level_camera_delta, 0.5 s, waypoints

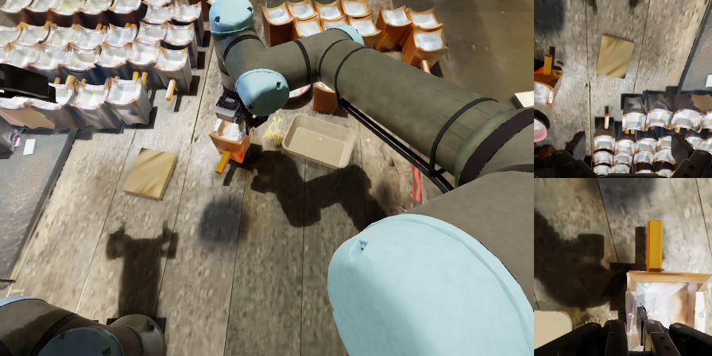R -52 615 434, 0 100 0, -94 0 33, 14. L -364 335 293, -1 87 49, -100 0 -2, 88. Camera 755, 1 91 42, 100 -1 0

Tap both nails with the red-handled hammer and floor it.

R500482500500500500531 L500500500
